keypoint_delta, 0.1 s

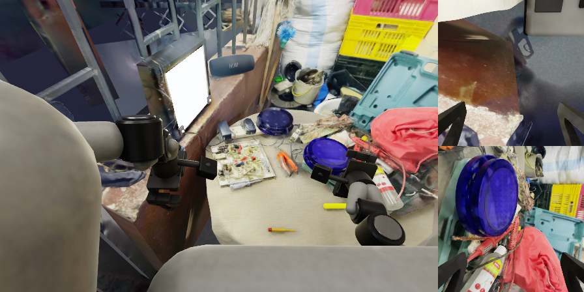R 370 509 391, 24 44 86, 13 -90 42, 89. L -117 461 282, 0 100 -2, -1 -2 -100, 89. Base. Camera 697, -1 73 68, 100 1 0

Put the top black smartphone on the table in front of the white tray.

R500502499500504498502497502 B500500500
